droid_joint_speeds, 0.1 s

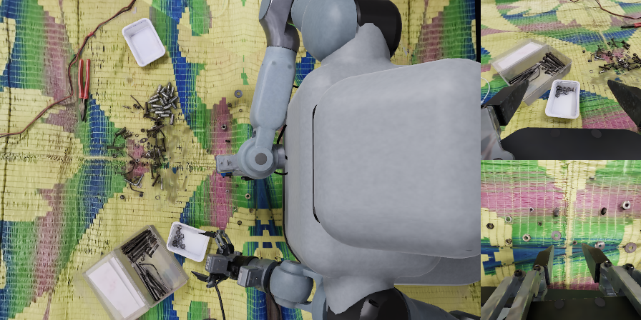R joints -51 59 -48 114 100 -17 84, 162 -33 112, 9 1 -100, 8 -100 0, 40. L joints 116 -72 -28 -123 -10 15 -2, 292 202 223, 79 -14 -59, -18 -98 -1, 101. Camera 174 20 1358, 0 -6 -100, -100 0 0

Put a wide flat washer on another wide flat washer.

[0.01, 0.28, -0.06, -0.51, 0.00, -0.04, -0.21, 0.61, 0.00, 0.00, 0.00, 0.00, 0.00, 0.00, 0.00, 0.00]
